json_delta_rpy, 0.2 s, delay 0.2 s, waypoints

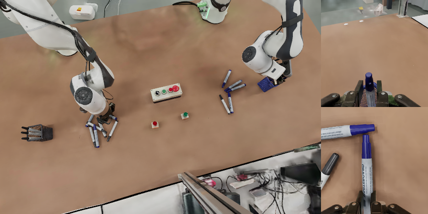R 553 -326 14, 0 1 -100, -74 67 0, 15. L 604 672 116, 28 78 -56, 93 -35 -2, 25. Camera 827 -93 951, -26 7 -96, 24 97 0

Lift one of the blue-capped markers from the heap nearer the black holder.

{"right": {"position": {"x": -0.8, "y": 1.2, "z": 12.4}, "rotation": {"roll": -0.4, "pitch": 0.0, "yaw": 0.4}, "grip": 0.00}, "left": {"position": {"x": -1.9, "y": -4.8, "z": 4.9}, "rotation": {"roll": 0.5, "pitch": -0.6, "yaw": 0.0}, "grip": 0.29}}
